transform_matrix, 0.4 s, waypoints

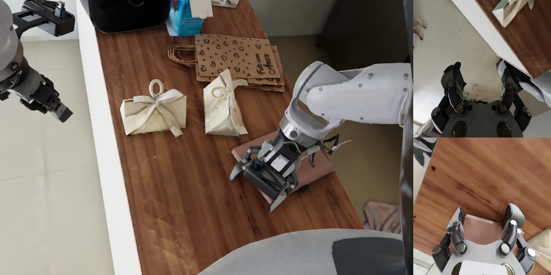R 344 -81 12, -33 38 -87, 75 66 0, 90. L 440 297 170, 31 -21 -93, -57 -82 0, 86. Camera -1 194 704, 55 -23 -80, -14 -97 19
right matrix: -0.576 0.747 -0.331 0.344 0.646 0.665 0.375 -0.081 0.500 0.002 -0.866 0.012; gripper: 0.090
left matrix: 0.760 -0.572 0.309 0.440 -0.531 -0.820 -0.213 0.297 0.375 -0.003 -0.927 0.170; gripper: 0.086

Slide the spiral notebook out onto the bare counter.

right matrix: -0.607 0.716 -0.345 0.343 0.619 0.698 0.359 -0.092 0.498 0.004 -0.867 0.012
left matrix: 0.760 -0.571 0.311 0.440 -0.530 -0.821 -0.214 0.298 0.377 -0.002 -0.926 0.171
